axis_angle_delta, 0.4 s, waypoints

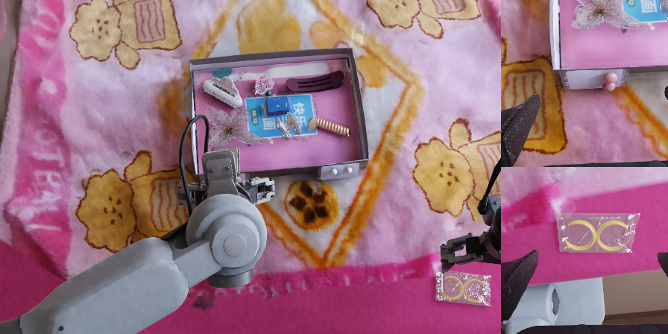R 282 -272 65, -20 2 -98, -8 -100 0, 100. L 417 135 92, 48 6 -88, 12 -99 0, 100. Camera 99 85 1055, 34 1 -94, 3 -100 0

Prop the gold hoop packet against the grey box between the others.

right position: -1.2 -0.3 -5.8; rotation: 0.05 0.71 -0.70 0.8
left position: 0.0 0.0 0.0; gripper: 10.0
